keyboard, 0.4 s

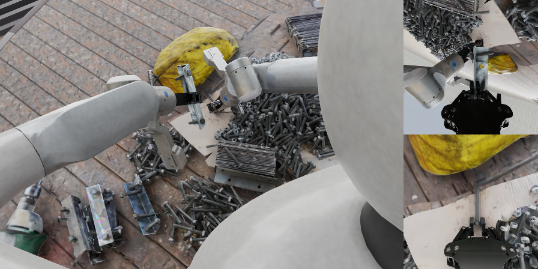R 50 791 621, -18 90 39, 91 0 41, 14. L -19 603 504, 40 68 62, -91 38 18, 3. Camera 811, 0 83 56, 100 0 0

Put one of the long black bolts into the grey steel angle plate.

R> d5 r32 s10 q12 l3 x14 L> a4 r8 s8 i12 e9 l2 x3
